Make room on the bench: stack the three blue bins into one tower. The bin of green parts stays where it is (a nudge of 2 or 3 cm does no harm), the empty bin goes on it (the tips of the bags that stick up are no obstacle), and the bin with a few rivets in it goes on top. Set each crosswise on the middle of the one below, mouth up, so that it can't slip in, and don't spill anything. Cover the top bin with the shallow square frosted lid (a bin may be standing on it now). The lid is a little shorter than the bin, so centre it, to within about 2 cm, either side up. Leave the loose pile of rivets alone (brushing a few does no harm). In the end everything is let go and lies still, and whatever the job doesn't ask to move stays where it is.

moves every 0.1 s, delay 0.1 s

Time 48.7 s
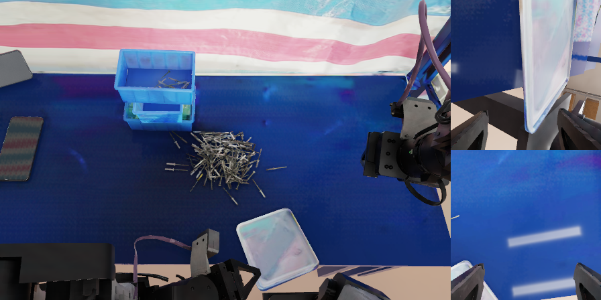C564 R575635313504595532599501485068 L521673271579554530551416517053

L524492508502498490500
L520495507502499492500
L510491506502500494472
L501486506502500495472
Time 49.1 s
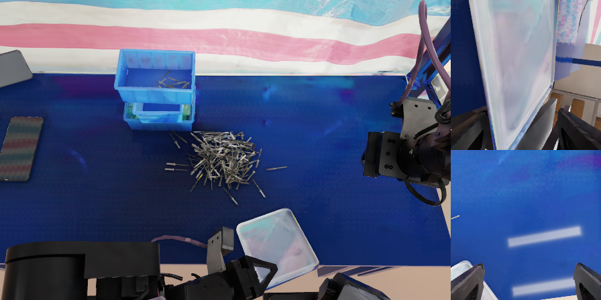C564 R575635313504595532599501485068 L529671273583546532543411516047

L495482509502500495460
L494478510503501494475
L495485506502502496491
L490509500500503505500
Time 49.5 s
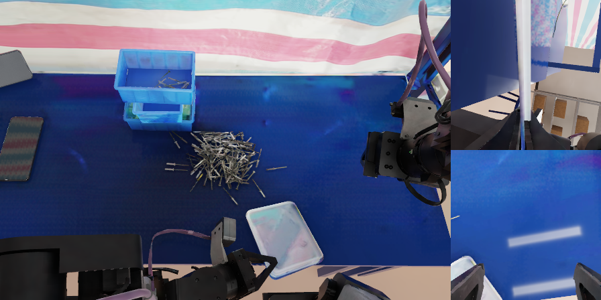C564 R575635314504595532599501485068 L530662277586536535533407515002

L495494507501504501500
L499475519503504497500
L501460529505504493499
L504452529506505491499
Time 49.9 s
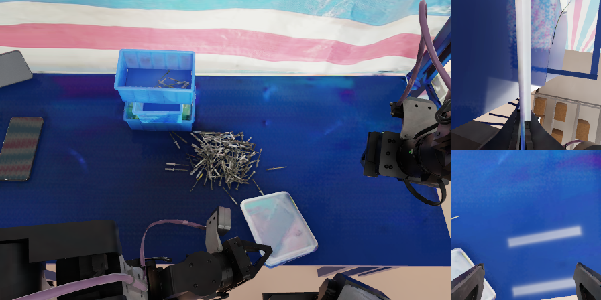C564 R575635314504595532599501485068 L528659283586535537532406516002

L506469515504507495499
L506487501502507499499
L504501492501507502499
L503504492501506502499
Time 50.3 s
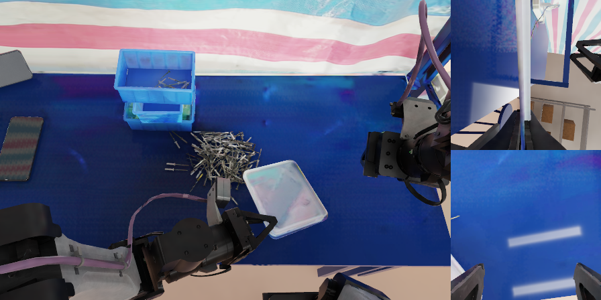C564 R575635314504595532599501485068 L529648291588528539525404512002

L503501494501505501499
L503499494501505500499
L503499495501504500499
L504498495502504499499
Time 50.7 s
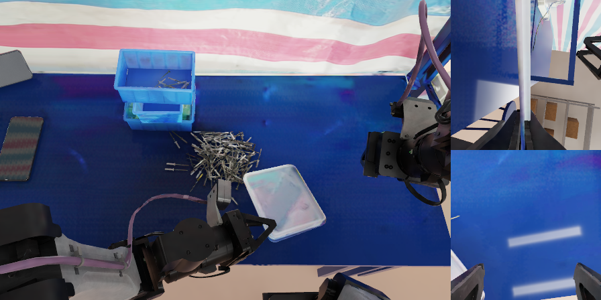C564 R575635314504595532599501485068 L529650290588530537527405513002

L504497495502504499499
L504497496502504499499
L503497496502503499499
L503496496502503499499
L503497496502503499499
L504497496502504499499
L490483511503496497499
L477469526505489496499
L465457538506483495499
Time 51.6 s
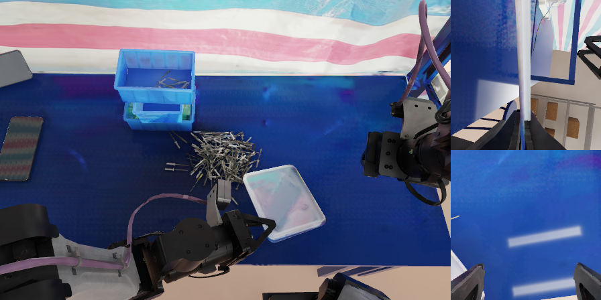C564 R575635314504595532599501485068 L528648291588529539526404513002

L458457545506479496499
L456468545504478500499
L456476544503477502499
L462481540502480502499
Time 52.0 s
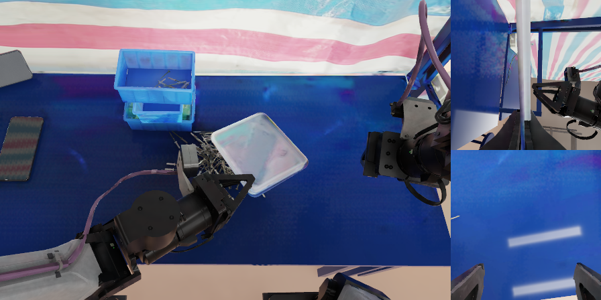C564 R575635314504595532599501485068 L516631306578518560514402511002

L468480536503482501499
L472481534504484500499
L481486523503489500499
L480485524504489499499
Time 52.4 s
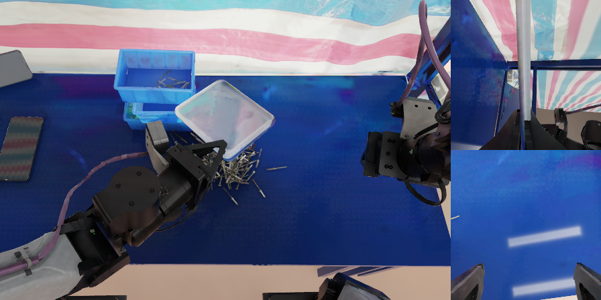C564 R575635314504595532599501485068 L505626318564517575512401512002

L478484527505488498499
L474480532506485497499
L472482535507484497499
L473484536507483497499
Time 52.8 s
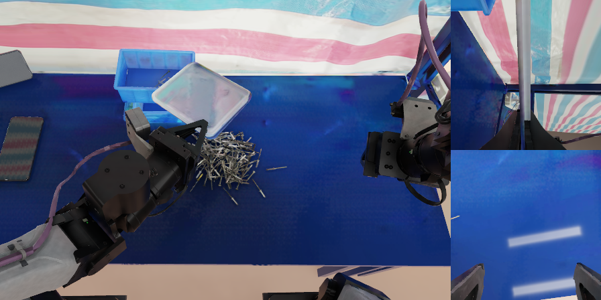C564 R575635314504595532599501485068 L497624326553516583510401512002

L473486535507484496499
L473486535508484496499
L474485533509485495499
L477485530509486495499
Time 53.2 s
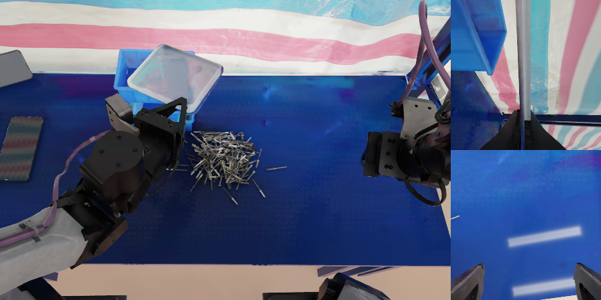C564 R575634314504595532599501485068 L488625337537514592508401512002

L482485525509489495499
L488489518508493495499
L493494512508496496499
L497498508507497497499
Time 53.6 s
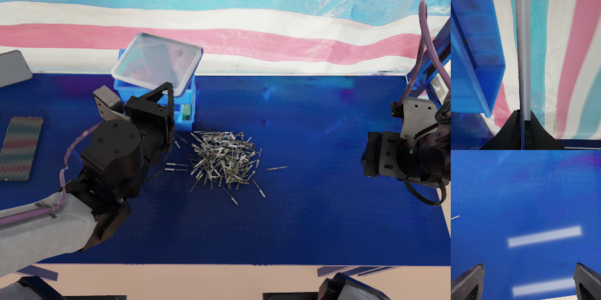C564 R575634314504595532599501485068 L482626344526510596505401509002

L498499505506498497499
L497500504505499498499
L497501502504499498499
L497505502503499499499
